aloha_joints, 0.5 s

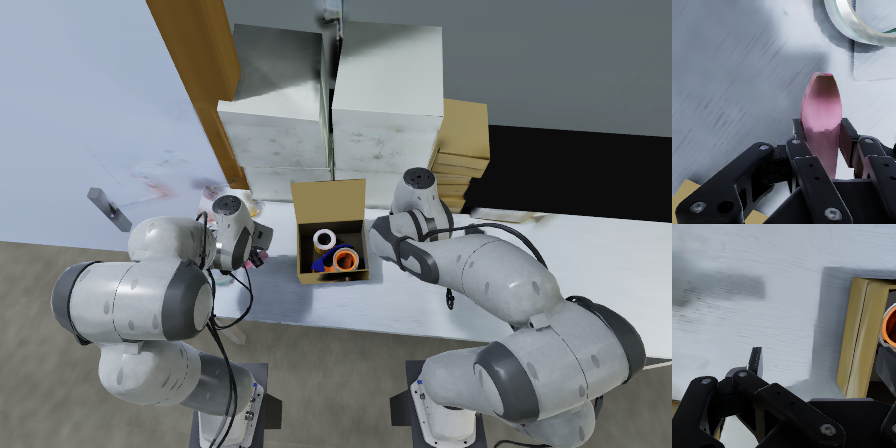R joints 6 -18 13 -153 5 135 10, 379 -179 174, 0 0 -100, -10 99 0, 88. L joints -17 -2 10 -159 1 158 50, 383 261 60, 0 0 -100, 83 56 0, 30. Camera -94 10 1211, 46 -1 -89, -1 -100 0
[-0.289, -0.027, 0.180, -2.777, 0.014, 2.751, 0.872, 0.34, 0.110, -0.307, 0.219, -2.673, 0.090, 2.360, 0.169, 1.00]

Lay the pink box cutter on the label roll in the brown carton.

[-0.307, -0.163, 0.118, -2.740, 0.040, 2.568, 0.534, 0.00, 0.074, -0.352, 0.158, -2.709, 0.070, 2.347, 0.084, 1.00]
